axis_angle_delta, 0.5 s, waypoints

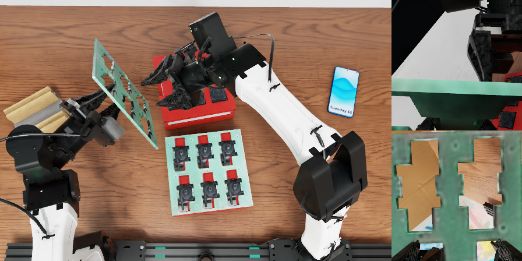R 341 120 249, -13 86 -49, -44 -49 -75, 55. L 306 186 316, 76 -65 -2, -43 -48 -76, 27. Camera 31 31 903, 32 0 -95, -1 -100 0

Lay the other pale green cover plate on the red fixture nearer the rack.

right position: 0.0 0.0 0.1; rotation: 0.09 -0.98 0.15 0.2; gripper: 5.5
left position: 0.2 0.1 -0.7; rotation: -0.07 0.99 0.07 1.3; gripper: 0.0
